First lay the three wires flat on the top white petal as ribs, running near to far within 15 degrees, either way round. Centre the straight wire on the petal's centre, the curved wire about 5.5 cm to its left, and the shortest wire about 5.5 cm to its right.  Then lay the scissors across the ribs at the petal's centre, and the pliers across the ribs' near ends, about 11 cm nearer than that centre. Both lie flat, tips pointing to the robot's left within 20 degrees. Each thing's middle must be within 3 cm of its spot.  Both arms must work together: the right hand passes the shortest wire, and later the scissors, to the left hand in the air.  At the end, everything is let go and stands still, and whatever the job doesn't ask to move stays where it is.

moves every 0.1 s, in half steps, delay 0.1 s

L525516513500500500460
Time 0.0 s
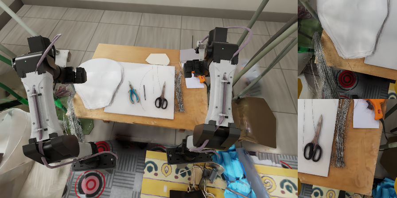C559 R555644372497589546600500506094 L419641363496587549600500507094

L549532529500502500460
L584552549501500497460
L600560557503498497465
L608570560501492497477
L607576563498490496493
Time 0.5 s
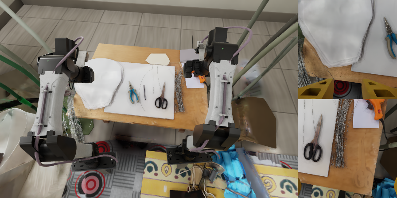C559 R555644372497589546600500506094 L435650372501586551600499500024

L606580566497488497500
L604580566497488499500
L607578567499488498500
L609580567500490500500
L609580567502490499500
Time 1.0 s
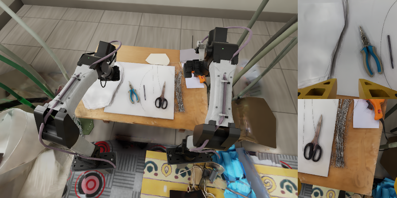C559 R555644372497589546600500506094 L460667387504587550600496499020

L610576569502492499500
L611566572504492498500
L617552581509494496500
L623546585511496495500
L623548585511496495500
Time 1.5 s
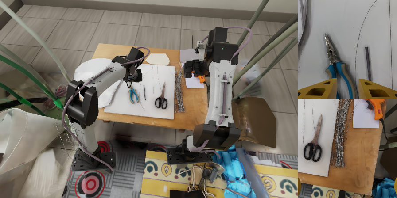C559 R555644372497589546600500506094 L484687399503588547600497499020

L619554580509496496500
L615560575507496497500
L585560557504496498500
L558562538501498502500
L526546521500498504500
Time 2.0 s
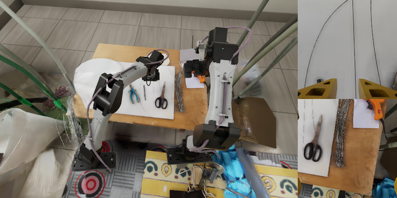C559 R555644372497589546600500506094 L505703412504589546600496499020

L514530513502498504500
L511508511
L514494512504498500500
L514492512506498499500
L514494512506498499500
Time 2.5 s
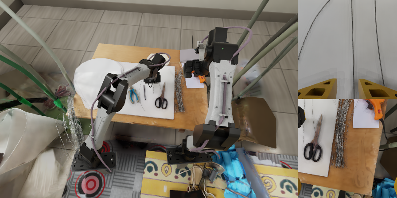C559 R555644372497589546600500506094 L506709413503590544600497499020

L512494508
L512494508
L510494509
L507496506
L504498505
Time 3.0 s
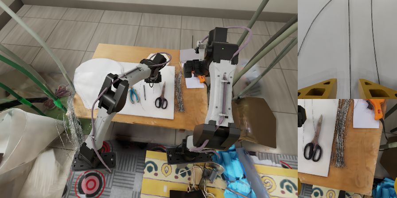C559 R555644372497589546600500506094 L507709414502589545600498500020

L502498504
hold
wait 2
L506514498496500502500
L510526493495498504500
L507536491493498505500
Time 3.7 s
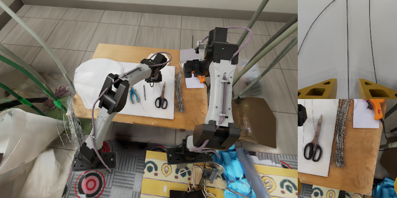C559 R555644372497589546600500506094 L508709415502589546600497500020

L498542486490500507500
L491538489492500506500
L490534491492498506500
L490522491493498505500
L491514493495500504500
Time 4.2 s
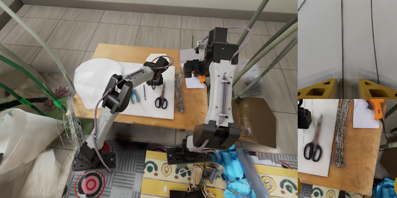C559 R555644372497589546600500506094 L509716414500590543600500500020

L491508493
L491508493
L491508493
L491508493
L491508493
L491508495
L493508494
L494508496
L494506496
L494506496
L494506496
L494506496
L497506499498500501480
L503504501498500501480
L503504501498500501495
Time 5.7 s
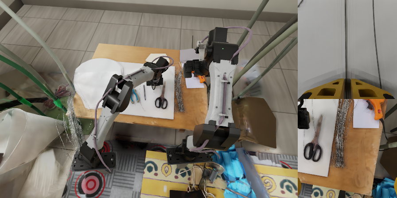C559 R555644372497589546600500506094 L509716413499590543600501501003

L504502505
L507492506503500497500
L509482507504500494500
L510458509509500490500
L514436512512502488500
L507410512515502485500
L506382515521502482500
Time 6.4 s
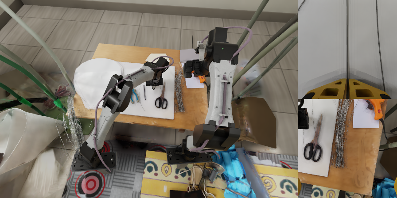C559 R555644372497589546600500506094 L508716413498591542600502501001

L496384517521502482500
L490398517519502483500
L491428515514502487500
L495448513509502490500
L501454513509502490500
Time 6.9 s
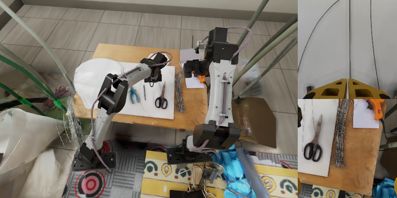C559 R555644372497589546600500506094 L506706413501588547600499501000

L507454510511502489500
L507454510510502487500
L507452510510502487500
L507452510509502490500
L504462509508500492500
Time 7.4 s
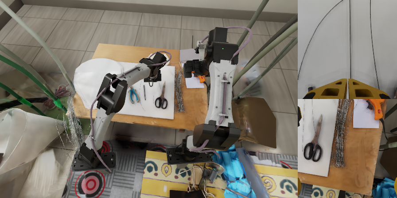C559 R555644372497589546600500506094 L506704414503588548600497500000

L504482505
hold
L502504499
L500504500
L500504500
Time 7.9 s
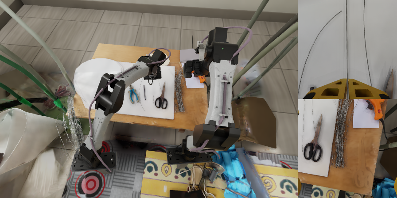C559 R555644372497589546600500506094 L507700415505586550600494500000

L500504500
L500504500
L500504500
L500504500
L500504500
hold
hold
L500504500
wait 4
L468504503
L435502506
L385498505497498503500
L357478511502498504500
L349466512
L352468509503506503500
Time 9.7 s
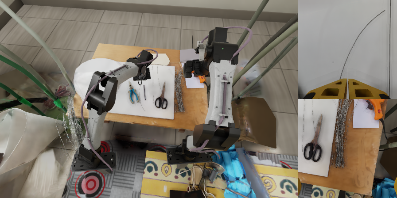C559 R555644372497589546600500506094 L487704417501587550600495505000

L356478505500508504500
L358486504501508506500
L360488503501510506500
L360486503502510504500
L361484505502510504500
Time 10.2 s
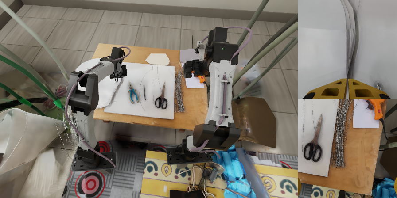C559 R555644372497589546600500506094 L453702419496587550599498510000

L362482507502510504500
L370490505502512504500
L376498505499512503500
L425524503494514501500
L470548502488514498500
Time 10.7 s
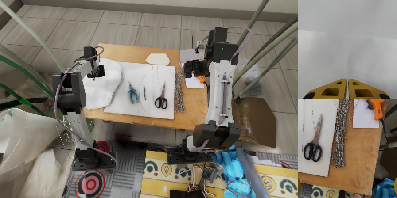C559 R555644372497589546600500506094 L422702420493587549599501513000

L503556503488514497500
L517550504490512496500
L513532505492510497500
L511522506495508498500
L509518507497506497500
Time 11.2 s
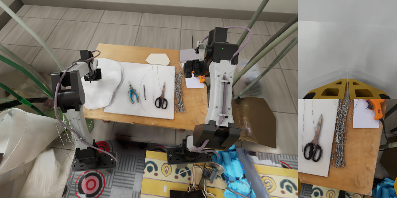C559 R555644372497589546600500506094 L418710419495590543600501510000

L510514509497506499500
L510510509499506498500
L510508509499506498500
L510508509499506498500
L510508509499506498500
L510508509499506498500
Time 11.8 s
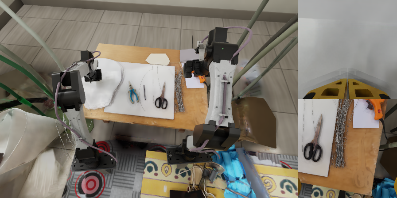C559 R555644372497589546600500506094 L419712418495591542600501510000

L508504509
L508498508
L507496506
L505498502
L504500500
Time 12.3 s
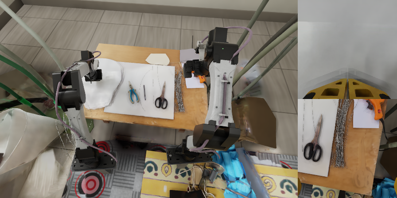C559 R555644372497589546600500506094 L419712419497591542600500508000

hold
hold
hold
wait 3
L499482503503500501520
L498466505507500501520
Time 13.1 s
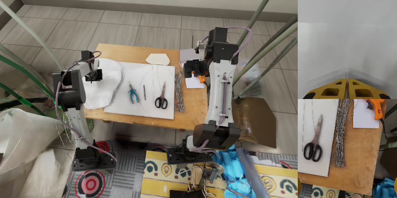C559 R555644372497589546600500506094 L420712420497590543600500507003

L527434506513500501513
L553404508522500501500
L599406503522502500500
L627426492516498497500
L639464480507494497500
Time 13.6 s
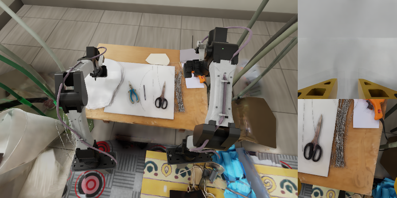C559 R555644372497589546600500506094 L432703422500587549600499501019

L636492472501490497500
L627496472501488497500
L622496476501486497500
L621496479499486498500
L625494488502486499500
